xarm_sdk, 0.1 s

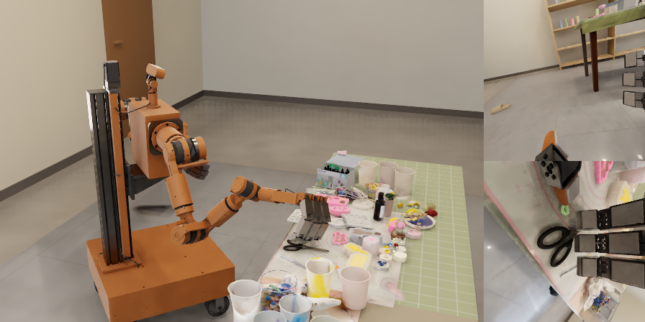R 262 -996 15, -16 -19 -97, 65 72 -25, 28, tips -132 -58 126, -127 -88 124, -105 -117 124, -83 -142 111. L 425 432 -218, 93 -2 -36, 10 -95 31, 121, tips -132 37 143, -216 178 107, -192 209 105, -162 233 94. Base. Camera -612 -2297 860, 40 85 -34, 90 -43 0
right.set_servo_cartesian([262.1, -995.5, 14.8, -165.5, 0.5, 138.2])
right.set_gripper_position(211)
right.move_thumb(-132.5, -58.4, 126.2)
right.move_index(-126.9, -88.5, 123.6)
right.move_middle(-105.3, -117.0, 124.3)
right.move_ring(-83.1, -141.8, 111.2)
left.set_servo_cartesian([425.1, 432.2, -218.5, 139.7, -61.7, 42.6])
left.set_gripper_position(850)
left.move_thumb(-131.6, 37.4, 143.2)
left.move_index(-216.1, 177.6, 107.1)
left.move_middle(-191.7, 209.0, 104.6)
left.move_ring(-161.5, 233.0, 93.6)
base.move(0.0, 0.0, 0.0)

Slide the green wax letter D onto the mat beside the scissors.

right.set_servo_cartesian([261.6, -997.2, 14.7, -165.5, 0.6, 138.2])
right.set_gripper_position(203)
right.move_thumb(-132.5, -59.2, 125.4)
right.move_index(-126.5, -88.2, 123.5)
right.move_middle(-105.2, -116.9, 124.3)
left.set_servo_cartesian([425.1, 432.2, -218.5, 139.7, -61.6, 42.6])
left.move_thumb(-131.4, 37.5, 143.2)
left.move_index(-215.9, 177.4, 107.3)
left.move_middle(-191.6, 208.9, 104.7)
base.move(-0.1, 0.0, 0.0)
